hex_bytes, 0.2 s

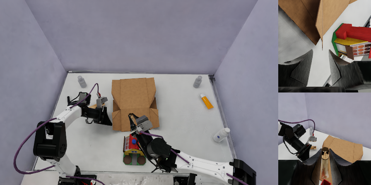R -40 654 320, -48 -17 86, 88 -5 48, 15. L -189 907 399, 77 62 10, 61 -69 -38, 36. Camera 980, -1 83 56, 100 1 0

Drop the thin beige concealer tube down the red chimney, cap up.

7BB7FE7F380B8007EEFFF800800800800800800961
